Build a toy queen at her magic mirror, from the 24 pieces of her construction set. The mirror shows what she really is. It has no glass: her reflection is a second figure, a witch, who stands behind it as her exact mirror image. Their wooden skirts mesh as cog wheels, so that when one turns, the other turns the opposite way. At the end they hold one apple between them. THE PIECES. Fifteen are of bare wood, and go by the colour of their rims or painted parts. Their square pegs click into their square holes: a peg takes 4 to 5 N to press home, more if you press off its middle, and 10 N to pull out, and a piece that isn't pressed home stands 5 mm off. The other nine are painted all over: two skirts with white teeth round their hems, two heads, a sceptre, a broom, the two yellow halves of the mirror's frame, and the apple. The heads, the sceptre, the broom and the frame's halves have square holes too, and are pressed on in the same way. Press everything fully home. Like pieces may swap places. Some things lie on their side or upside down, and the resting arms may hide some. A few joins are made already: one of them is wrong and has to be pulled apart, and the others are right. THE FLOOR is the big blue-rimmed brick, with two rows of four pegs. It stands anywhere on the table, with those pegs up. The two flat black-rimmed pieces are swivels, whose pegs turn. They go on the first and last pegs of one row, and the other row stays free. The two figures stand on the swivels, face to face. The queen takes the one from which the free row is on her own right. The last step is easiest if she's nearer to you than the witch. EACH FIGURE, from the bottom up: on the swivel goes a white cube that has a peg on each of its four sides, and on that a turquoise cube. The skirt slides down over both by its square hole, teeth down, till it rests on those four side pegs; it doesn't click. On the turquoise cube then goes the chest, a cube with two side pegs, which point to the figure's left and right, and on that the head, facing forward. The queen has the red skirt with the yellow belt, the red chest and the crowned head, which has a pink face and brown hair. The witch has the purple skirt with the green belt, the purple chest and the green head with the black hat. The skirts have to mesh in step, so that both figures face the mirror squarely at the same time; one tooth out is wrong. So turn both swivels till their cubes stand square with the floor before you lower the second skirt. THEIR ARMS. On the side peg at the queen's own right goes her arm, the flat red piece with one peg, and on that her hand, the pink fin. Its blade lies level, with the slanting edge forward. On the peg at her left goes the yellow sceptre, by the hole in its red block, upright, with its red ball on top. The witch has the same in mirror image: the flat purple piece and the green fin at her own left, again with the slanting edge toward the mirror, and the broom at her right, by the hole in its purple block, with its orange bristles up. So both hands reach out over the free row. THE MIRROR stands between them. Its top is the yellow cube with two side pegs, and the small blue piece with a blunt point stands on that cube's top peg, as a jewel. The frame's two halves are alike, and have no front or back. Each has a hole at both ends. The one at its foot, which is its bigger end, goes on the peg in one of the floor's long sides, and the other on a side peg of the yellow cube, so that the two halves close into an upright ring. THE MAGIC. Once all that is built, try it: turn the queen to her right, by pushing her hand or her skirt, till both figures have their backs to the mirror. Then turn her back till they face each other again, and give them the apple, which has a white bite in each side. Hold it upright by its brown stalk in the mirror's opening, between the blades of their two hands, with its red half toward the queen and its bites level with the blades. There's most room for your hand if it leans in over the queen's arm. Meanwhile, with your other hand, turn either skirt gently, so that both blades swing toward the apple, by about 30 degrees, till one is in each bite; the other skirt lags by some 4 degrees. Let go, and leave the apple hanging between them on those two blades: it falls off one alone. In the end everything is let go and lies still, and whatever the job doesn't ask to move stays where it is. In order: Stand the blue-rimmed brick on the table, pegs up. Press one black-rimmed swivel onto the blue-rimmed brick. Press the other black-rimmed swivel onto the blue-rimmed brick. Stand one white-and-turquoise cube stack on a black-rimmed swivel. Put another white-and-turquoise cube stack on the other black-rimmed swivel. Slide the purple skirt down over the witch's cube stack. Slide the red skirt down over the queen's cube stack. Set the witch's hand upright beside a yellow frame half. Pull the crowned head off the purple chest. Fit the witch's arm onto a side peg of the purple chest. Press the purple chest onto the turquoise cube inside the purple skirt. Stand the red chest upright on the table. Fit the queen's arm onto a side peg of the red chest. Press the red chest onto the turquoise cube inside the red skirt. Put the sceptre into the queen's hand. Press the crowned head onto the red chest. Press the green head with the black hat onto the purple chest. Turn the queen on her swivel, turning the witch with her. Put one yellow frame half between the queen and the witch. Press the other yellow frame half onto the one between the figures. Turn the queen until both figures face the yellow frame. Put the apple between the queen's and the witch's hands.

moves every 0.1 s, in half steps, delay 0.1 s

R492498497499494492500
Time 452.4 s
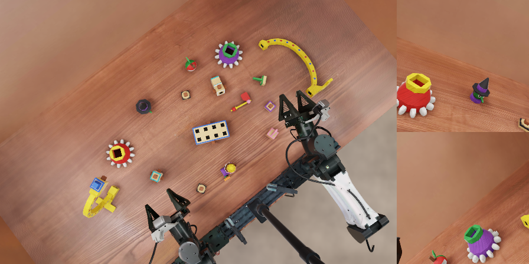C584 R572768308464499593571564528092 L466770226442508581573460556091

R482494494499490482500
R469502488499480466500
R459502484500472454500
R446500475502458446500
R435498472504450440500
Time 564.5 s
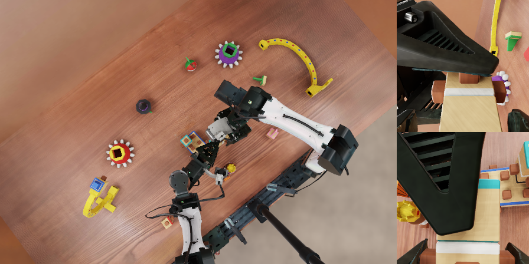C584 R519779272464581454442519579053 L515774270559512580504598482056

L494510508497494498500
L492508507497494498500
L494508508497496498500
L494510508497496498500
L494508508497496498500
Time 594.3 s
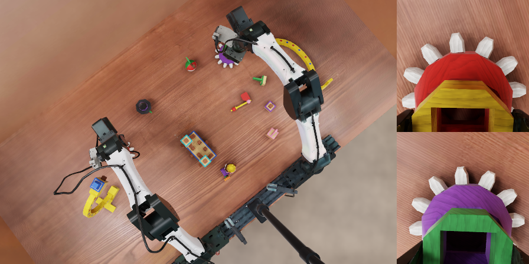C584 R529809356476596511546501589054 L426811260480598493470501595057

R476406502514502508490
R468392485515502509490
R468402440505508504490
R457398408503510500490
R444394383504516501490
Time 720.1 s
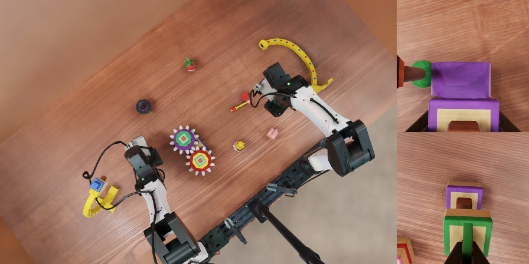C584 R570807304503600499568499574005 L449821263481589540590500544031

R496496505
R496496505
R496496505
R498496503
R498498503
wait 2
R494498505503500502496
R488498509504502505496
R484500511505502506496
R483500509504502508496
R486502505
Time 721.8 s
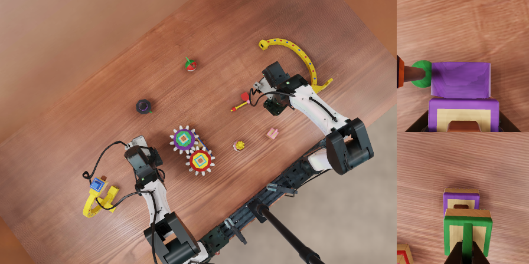C584 R569809305503600499569499572005 L449821263481589540590500544031

R492512497496498502496
R494510498496498502496
R495512496494498501496
R495512496
R495514494494498501496
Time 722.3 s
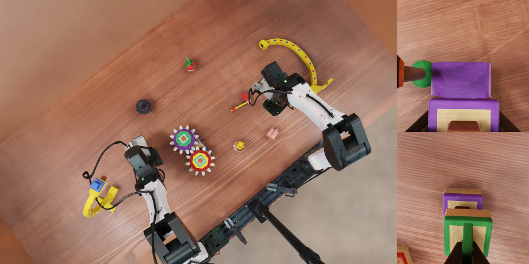C584 R570810305504600496569500572005 L449821263481589540590500544031

R500500500500500500496
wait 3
R498502499
R499504494497500500496
R496506492496500502496
R491506493496500505496
R493506489496500505496
R493506487495498504496
R490506490496498505496
R488506496498498506496
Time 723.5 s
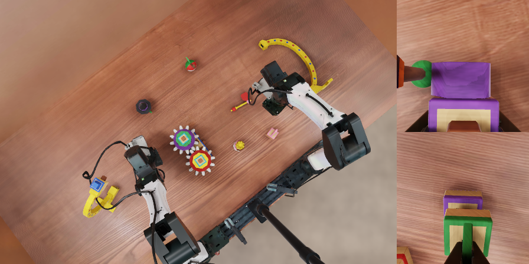C584 R569810305504600496569501572005 L449821263481589540590500544031

R488506496498498506496
R488506493498498506496
R490506487494498505496
R492506481492498504496
R494506482492498504496
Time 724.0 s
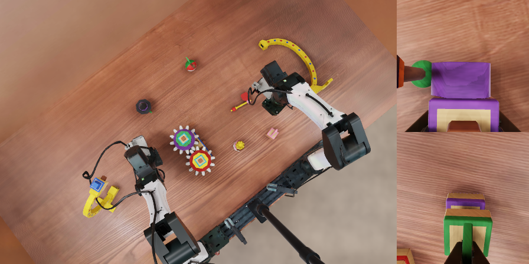C584 R568810305502600495569502572005 L449821263481589540590500544031

R491506485495498504496
R491508485495498504496
R497508490497498500496
R502508494500498497496
R505508494
R508508493498498496496
R510508490496498495496
R510508490496498495496
R506508492
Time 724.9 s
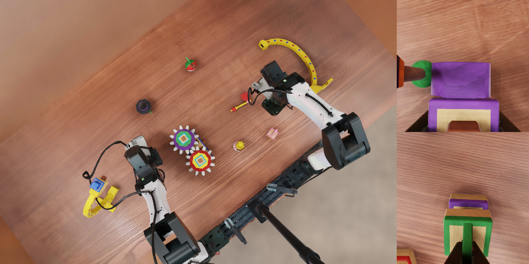C584 R568811304502600495569502572005 L449821263481589540590500544031

R506508492
R506508492
R505506491
R505506491
R503506492
R505506491
R505506491
R505506494
R506506492
R505506491
R505506491
R505506491
R505506491
R505506491
R503506492
R506506492
R506506492
R503506492
R503506492
R503506492
R505506494
R503506492
R503506492
R505510491503500502496
R504516488508500506496
R507514485506500505496
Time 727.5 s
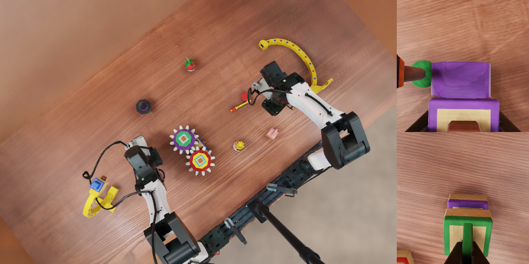C584 R569812304502600496569501572005 L449821263480589540590500544031

R508510483502500501496
R509514482
R509518479495500496496
R511520476495500496496
R512524474495500496496
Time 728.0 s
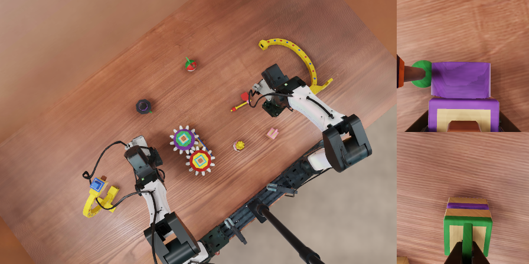C584 R569813304500600499569501572005 L449821263480589540590500544031

R515526471494500498496
R516524472492500497496
R518526471488500496496
R516528469485500493496
R516528467486498492496
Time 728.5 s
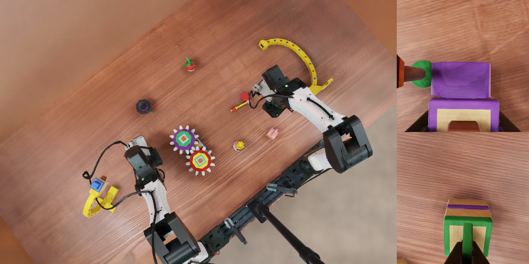C584 R569813304500600500569500572005 L449821263480589540590500544031

R517530465485498491496
R518534464486500489496
R521536460486500489496
R500500500500500500496
R500500500
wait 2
R490474513508498503496 L491462515508500503490
R480446525512496507496 L481426528514500508490
R473428515515486507496 L492402527513498503490
R468416505518476509496 L500392526512496497490
R460412479519458505496 L525386520512492484490
R455412467520442503496 L548382517511488473490
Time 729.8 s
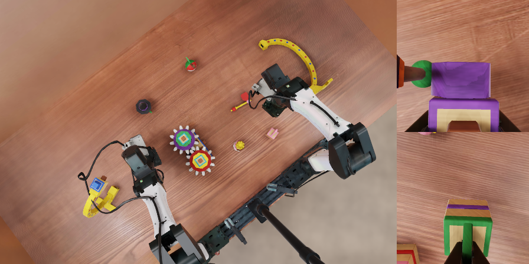C584 R566803303499600503563498578005 L450808263481590541589498546031

R445412457525426504496 L576380516510482457490
R444412451526418505496 L595380518513474447490
R443412446528412504496 L612394516509466436490
R443412443528410504496 L623406515502460428490
R443410443530410503496 L629418514492456425490
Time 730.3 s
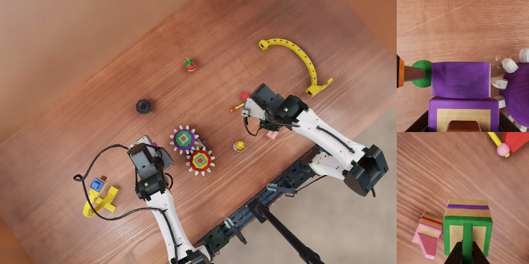C584 R556788290494599514515488598005 L470789260506593536576473560031

R445410444530412503496 L631424511485452422490
R445410444532412505496 L631430511475448425490
R447410444532412505496 L631440511466446426490
R447410441532412505496 L630442512457446431490
R447408441532412505496 L628446508450446434490
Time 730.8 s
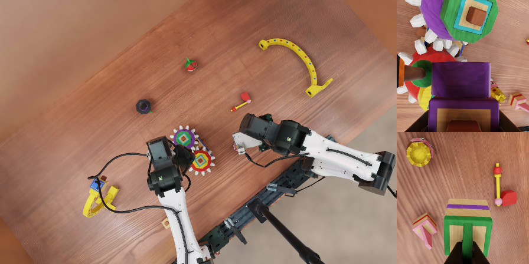C584 R545773277482596522458472586005 L496776258537590523540462584031

R444412441532412505496 L611456510455452444490
R444418441532412502496 L597464509458456452490
R444420439533412503496 L571494500460466464490
R444420439533412503496 L552520492462474471490
R449428442532420505496 L531526496475482480490
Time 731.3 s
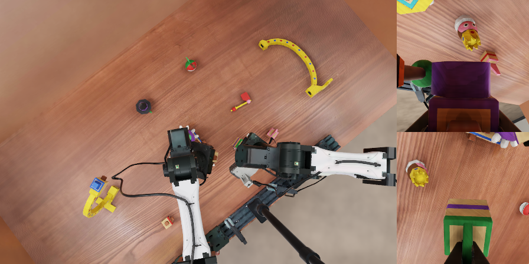C584 R532757264465591524420458543005 L513770257554583513511478597031

R452440450531426506496 L521526496483490486490
R467482464524442498496 L515522497487494490490
R476514476518454494496 L513516500491498493490
R483524489512472494496 L510510503493498492490
R491530498508482493496 L509508505493500492490
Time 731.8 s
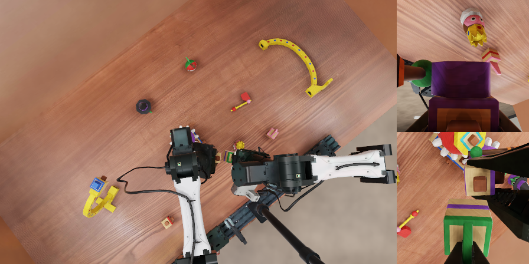C584 R525752258456587521412454508005 L515772256556582511506483598031

R497524498504488495496 L509508505493500492490
R500516497501492496496 L509508505493500492490
R501508496 L509508505495500494490
R499506494500496500496 L509508505495500494490
R499504494 L508508503493500492490
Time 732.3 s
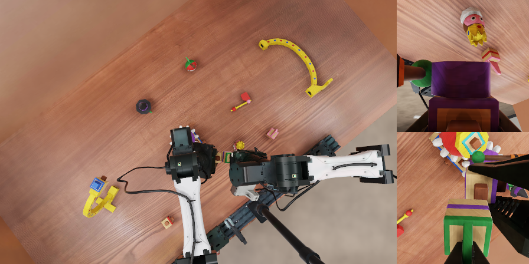C584 R524754258457588521411455504005 L515772256556582511506483598031

R500504497 L508508503493500492490
R500504497 L509508505495500494490
R500504497 L509508505495500494490
R500504497 L508508503495500494490
R500504497 L508508503493500492490
R500504497 L508508503493500492490
R501506498 L509508505495500494490
R501506498 L508508503495500494490
R502502497 L508508503495500494490
R502500497 L508508503495500494490
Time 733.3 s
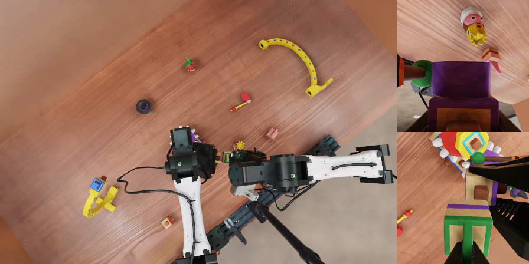C584 R524755258457588521411455503005 L515772257556582511506482598031

L508508503495500494490
L508508503495500494490
L508508503495500494490
L508508503495500494490
L506506502495500496490
L503502502
hold
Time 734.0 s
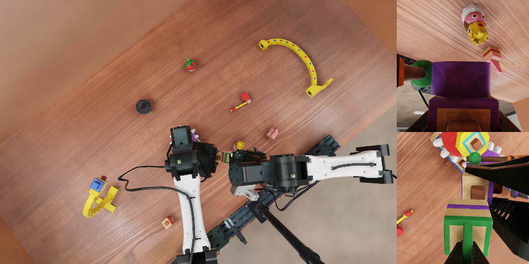C584 R524755258457588521411455503005 L516773257558581510506484599031

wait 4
L502496501
L500496503
L500496503
R495498496499498502496 L500496503
R491496493498496503496 L500496503
R487494490496494505496 L500496503
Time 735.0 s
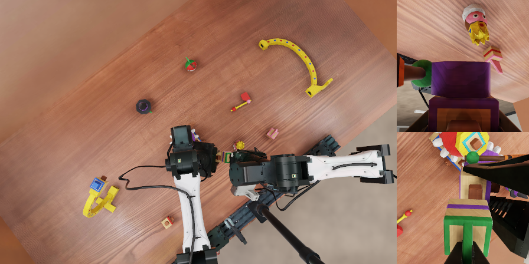C584 R524754258456587521411454503005 L516773257558581509506485599031

R487494490496494505496 L499496502
R490498490496496502496
R492500494
R494504495
R491508495500498497496
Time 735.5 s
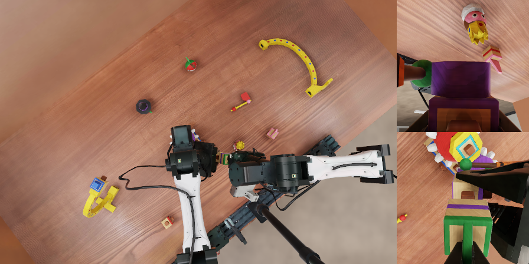C584 R522754257454587519412453502005 L516773257558581509506485599031

R491514498
R490518497501498493496
R490520497500500490496
R490522497500500490496
R490522497499500492496
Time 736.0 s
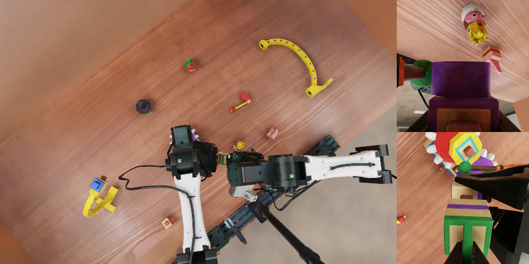C584 R521756257456588519411455501005 L516773257558581509506484599031

R491518498499500492496
R491520498499500492496
R490522497500500490496
R490522497500500490496
R490524497500500490496
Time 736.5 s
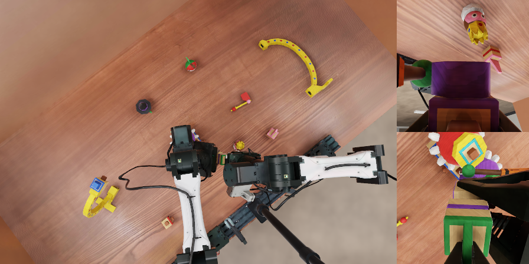C584 R521758257458589519410457501005 L516773257558581509506485599031

R491522495499500492496
R500500500500500500496
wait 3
R498498499499500502496
R497492498499500504496
R495492496
R492490497498498506496
R492494497
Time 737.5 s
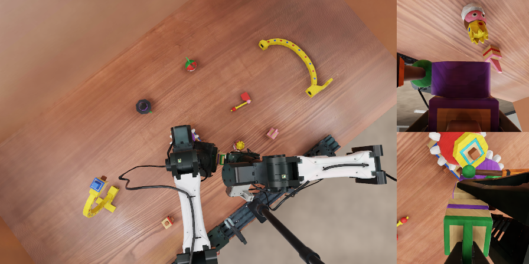C584 R520758257458589519410457501005 L516773257558581509506485599031

R492498497498500503496
R497504498
R497508498498500499496
R497510498
R497512498498500496496
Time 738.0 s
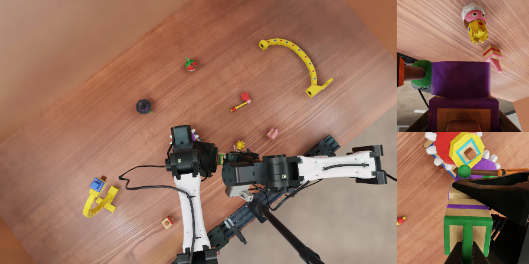C584 R520758257457588519410456501005 L516773257558581509506485599031

R498512496
R498512493496498495496
R496512499500500497496
R495510504502502497496
R495510506
R494510505
R492510501
R497514500
R501518498499500492496
R504518498499500492496
R506520499500500490496
R508520503501502488496
R508520503501502488496
R506520502500502490496
R504520501500502490496
R504518501499502492496
R503518502499502492496
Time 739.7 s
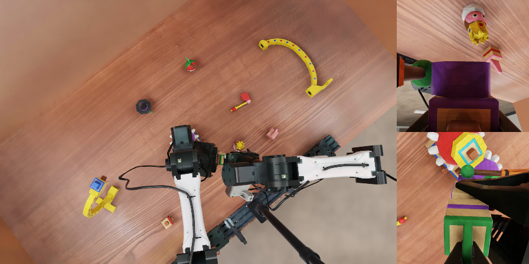C584 R520758257457588520410456501005 L516773257558581509506485599031

R503518502500502490496
R503518502502502491496
R503518502502502491496
R503518502502502491496
R503518502499502492496
R504518501499502492496
R503518500499502492496
R503518502502502491496
R503518502502502491496
R503518502500502490496
R503518500499502492496
R503518500499502492496
R503518502499502492496
R503518502500502490496
R503518502502502491496
R503518502502502491496
R503518502502502491496
R503518502499502492496
R503520500499502492496
R504518501499502492496
R502522501501502493496 L506498499500500497490
R499526502501504496496 L508496499499500494490
R500530503502504494496 L511492499501502493490
R502528501503504492496 L513488500502502494490
R503528500502504491496 L513486500503502492490
R504534501501504493496 L517482501503502490490
R506538502499502494496 L522476502504502488490
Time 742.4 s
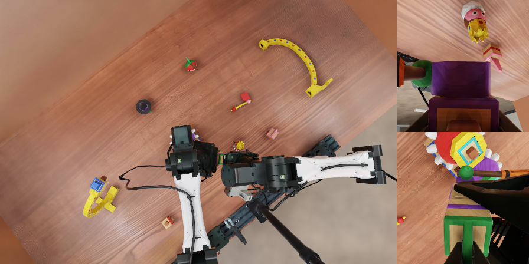C584 R519760257456587521411455501005 L516773257559580509506485599031

R508538503499502494496 L523474500504502488490
R506540505497500488496 L527470501507502485490
R505544509494500482496 L530464501508502483490
R502542507494500478496 L532464502506502482490
R499540504498502473496 L533460500508502481490
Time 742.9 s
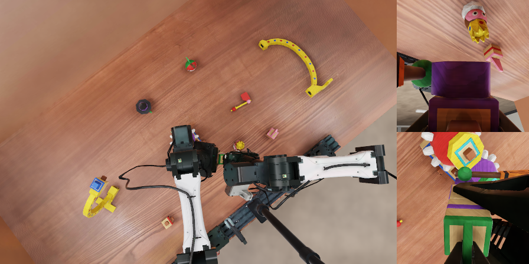C584 R519760257454587519412453501005 L516773257559581509507484599031

R499540502503504477496 L534458501509502479490
R501540498508506481496 L537456501509502479490
R504544501507506488496 L537454501507502478490
R508548503505504491496 L540452501508502476490
R509554507500502487496 L540450501508502476490
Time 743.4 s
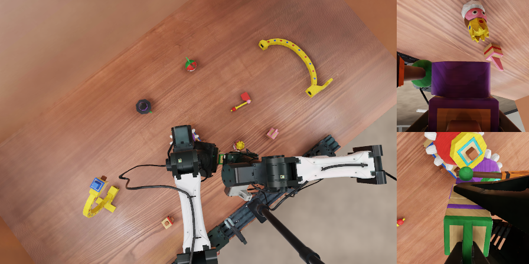C584 R519760257455587521411453501005 L517773257559580509507484598031

R508552506498502483496 L540450501508502476490
R508552506500500480496 L542448502508502476490
R508550506500500480496 L542448502508502476490
R506552505500500480496 L542448502508502476490
R506550505500502480496 L542448502508502476490
R508552506500502480496 L542448502508502476490
R506552505500502480496 L542450502510500475490
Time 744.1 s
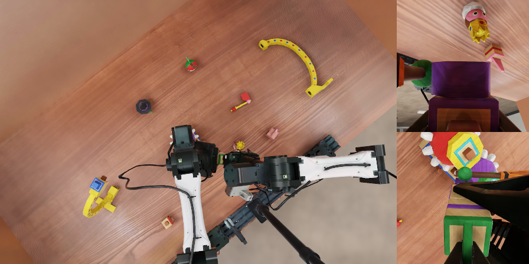C584 R520760257453586521412452501005 L517772257558581508508484598031

R506554505500502480496 L539454502508500473490
R506554505500502480496 L537458501507500475490
R505548504501502483496 L532464502507500478490
R505542504501502483496 L527470501505500481490
R503536502501502486496 L523474500504500485490
R502532501503502487496 L519480502503500487490
R500526500503502490496 L514486501502500491490
R499522502502504491496 L509492502501500493490
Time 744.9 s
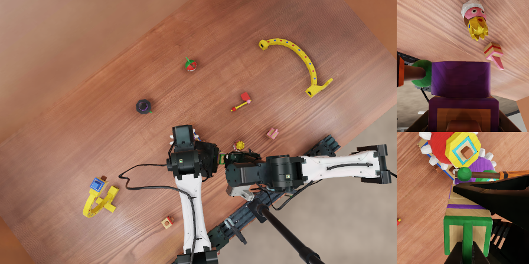C584 R520759257452585521413451501005 L517771257558581509508483598031

R498518499502502494496 L503500500500500497490
R497512498502502494496 L500504500498500499490
R496514499502502494496 L500506500
R496514499502502494496 L500506500
R496514499501502493496 L500506500
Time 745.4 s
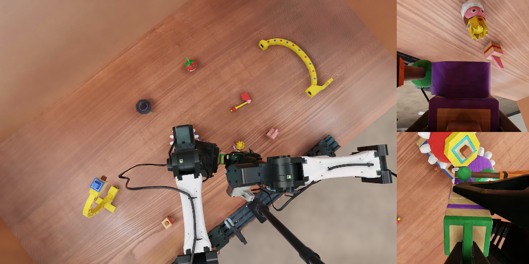C584 R520758257451585521413450501005 L517771257558581509509483598031

R496514499501502493496 L500506500
R496514499501502493496 L500506500
R496514499501502493496 L500506500
R496514499501502493496 L500506500
R496514499501502493496 L500506500
R499476494502502504496 L500506500
R502440491502502514496 L500506500
R509432485499504512496 L498508499
R510430480495504509496 L491512498
R505438474489506507496 L483520499495498509490
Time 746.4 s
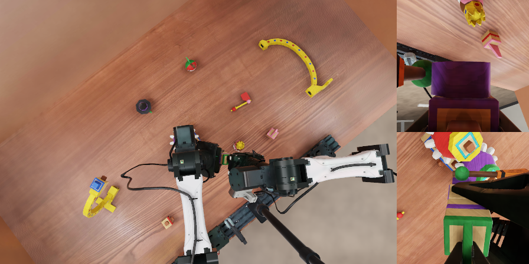C584 R524755256454586524412452501005 L521768256563577509509481598031

R496448472487508507496 L474530500493496512490
R494476482490508503496 L466540501492496517490
R493500492494508501496 L462544503492496519490
R493500492493506502496 L461544505492496519490
R493500492493506502496 L461544505491496521490
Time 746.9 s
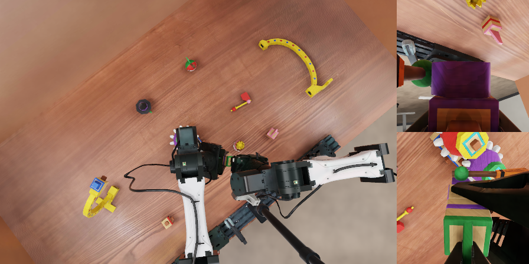C584 R525753255457587525411455503005 L523766256565575509509480598031

R493500492494506501496 L461544505491494521490
R492502491494506501496 L461544505492494519490
R491502493494506501496 L461544505492496519490
R493502492494506501496 L462544503492496519490
R493500492494506501496 L462544503492496519490
R493500492494506501496 L462544503492494519490
R493500492493506502496 L462544503492494519490
R493500492493506502496 L462544503492496519490
R493500492494506501496 L462544503492496519490
R493500492494506501496 L462544503492496519490
R493500492494506501496 L462544503492494519490
R493500492493506502496 L462544503492494519490
R493500492493506502496 L462544503491494518490
R493500492494504501496 L464544505491496518490
R493500492494504501496 L464544505492496519490
R493500492494504501496 L464544505492496519490
R493498492494504501496 L464544505491494518490
R493498492494504501496 L464542505491494518490
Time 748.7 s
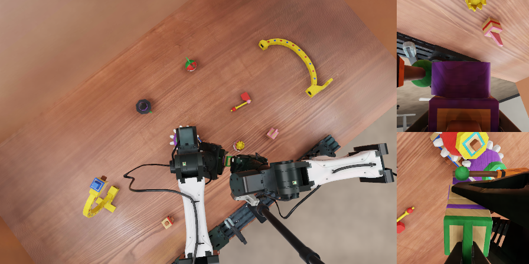C584 R524753255457587525411455504005 L522766256565576509509481598031

R495498494494504501496 L465542506492496517490
R495496494494502501496 L466540504492496517490
R495496494494502501496 L466540504492494517490
R496496492494502501496 L466540504492494517490
R495496494494502501496 L466540504492494517490
R495496494494502501496 L466540504492494517490
R496496492494502501496 L466540504492494517490
R498496493493502502496 L468540503492496514490
R496496492493500502496 L469538501492496514490
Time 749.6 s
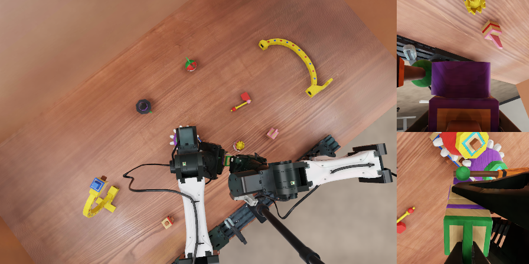C584 R524754256458587526411455505005 L522767256564576509510480598031

R499494492493500502496 L472536501492496514490
R499494492493500502496 L472536501492496514490
R497474490498502506496 L472536501492496514490
R499454489501502508496 L472536501492496514490
R504440488501504508496 L472536501490496513490
R511426486501504511496 L472536501491496515490
R509428489499506512496 L466540499491494518490
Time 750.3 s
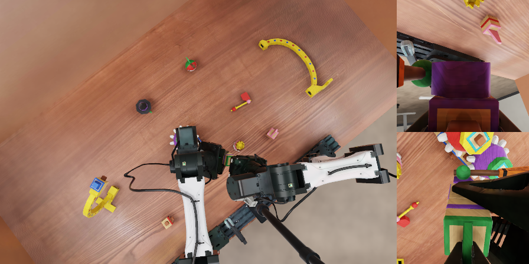C584 R525752255463588530409460504005 L524765256568573509510478597031

R505430491496506515496 L459546501489494524490
R502460494496504512496 L453552499486492527490
R504486498495502506496 L449558501485492529490
R504486498495502506496 L449558501485492532490
R504486498495502506496 L449558501485492532490
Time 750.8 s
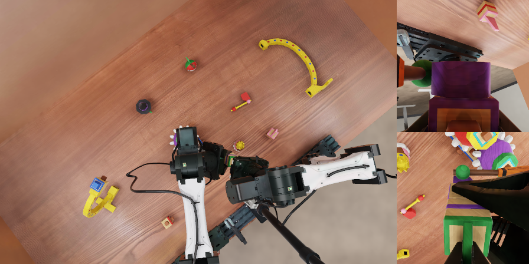C584 R526751255466588532407462505005 L525764256570571510510477597031

R502484497495502506496 L449558501485492532490
R502484497495502506496 L449558501485492532490
R502484497495502506496 L449558501485492532490
R502484497495502506496 L449558501484492531490
R502484497495502506496 L449558501484492531490
R502484497495502506496 L449558501485492532490
R502484497494502508496 L449558501485492532490
R502484497495502506496 L449558501485492529490
R502484497495502506496 L449558501485492529490
R502484497495502506496 L449558501485492532490
R501472493499502507496 L449558501485492532490
R496462489502502507496 L449558501485492529490
R500446487501504508496 L450556499485492529490
R505432486499504512496 L452556500485492529490
R507432491497504513496 L449558501484490531490
R506434495495504514496 L444562500483490535490
R510456497493502512496 L442570500482490536490
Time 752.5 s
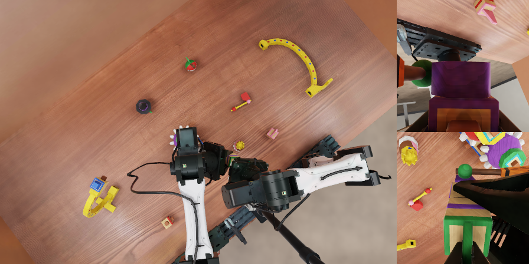C584 R527748255473590535405469505005 L526761256573568511510474596031

R511474499493500509496 L440572502481490538490
R511476499494500511496 L438574502479490540490
R513476500495500509496 L438574502479490540490
R511476499495500509496 L438574502481490538490
R508476499495500509496 L438574502481490538490
R508476499495500509496 L439574501481490538490
R508476499495500509496 L438574502481490538490
R508476499495500509496 L439574501481490538490
R508476499495500509496 L439574501481490538490
R508476499495500509496 L439574501481490538490
R508476499495500509496 L439574501481490538490
R508476499495500509496 L439574501481490538490
R508476499495500509496 L439574501481490538490
R511472496493494509496 L439574501481490538490
R511468493493490509496 L439574501479490540490
R509470492493490509496 L439574501481490538490
R509472492494492508496 L439574503481490538490
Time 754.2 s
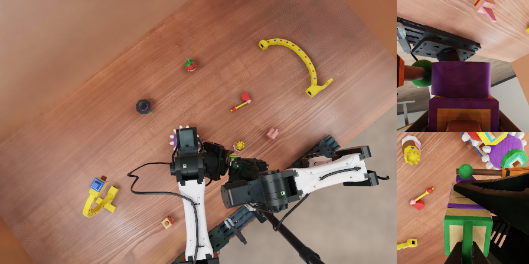C584 R527748255474590535405470505005 L526761256573568511509475596031

R506476492494494508496 L440574502481490538490
R505480491495494506496 L440572502481490538490
R502484491495494504496 L440572502481490538490
R500488490495494504496 L440572502481490538490
R497490490496494502496 L440572502481490538490
R496494489496494499496 L440572502482490536490
R496496489496494499496 L440570502482490536490
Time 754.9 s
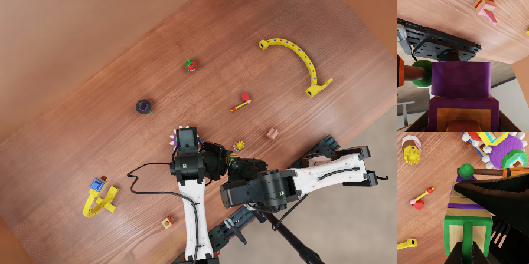C584 R526749255474590535404471505005 L526762256572569511509475596031

R500500500500500500496 L443568501483492535490
R500500500 L446564501483492535490
R502500501 L447564499483492532490
R500498503 L447562499483490532490
R502496504 L450562499483490532490
